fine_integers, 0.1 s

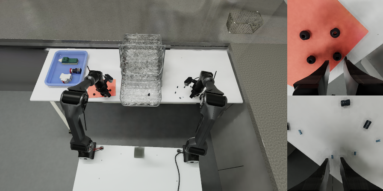R 376 -365 29, 1 0 -100, 75 -67 1, 17. L 361 253 29, 0 0 -100, -66 -75 0, 27. Camera -161 -27 978, 48 1 -88, 3 -100 0
37619,-36508,2890,28658,12830,221,1679,36133,25347,2940,-29376,11062,-35,2651

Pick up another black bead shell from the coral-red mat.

37568,-35953,1655,29085,12096,130,1611,36331,25071,1828,-29364,11113,-52,2768
